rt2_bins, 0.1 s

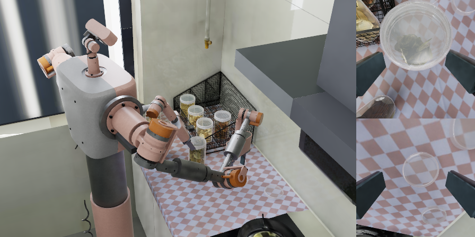R 529 -248 89, 0 0 -100, 99 14 0, 78. L 434 -23 131, 44 -20 -87, -42 -91 -1, 78. Camera -549 -1267 1354, 49 67 -56, 81 -59 0

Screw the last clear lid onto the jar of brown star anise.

0 133 118 123 129 127 130 0 128 128 128 128 129 129 22
